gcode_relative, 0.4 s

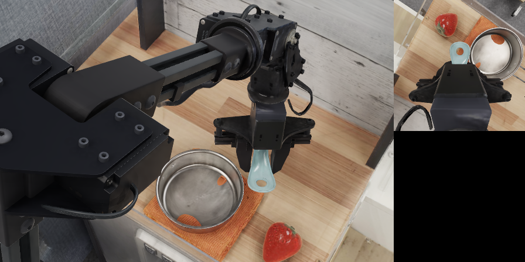R 299 -40 68, -19 -13 -97, -56 83 0, 22. Camera 21 -144 596, 43 29 -85, 56 -83 0

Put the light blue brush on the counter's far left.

G91 G1 X-43.4 Y16.4 Z6.8 A-7.5 B11.4 C6.3 S0.0
